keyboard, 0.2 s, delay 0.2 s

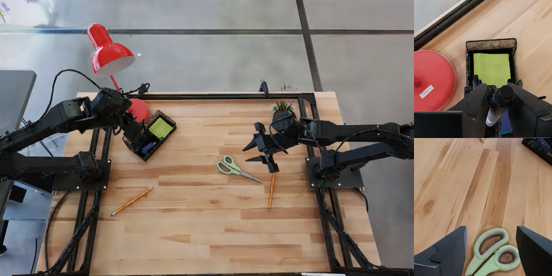R 150 848 326, -79 60 -13, -24 -10 97, 34. L -253 794 446, 39 78 49, 75 4 -66, 12. Camera 1026, 1 91 42, 100 -1 0

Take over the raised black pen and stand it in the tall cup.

R> d39 f1 s20 k1 q1 l2 L> a1 f32 s2 k1 q1 x12
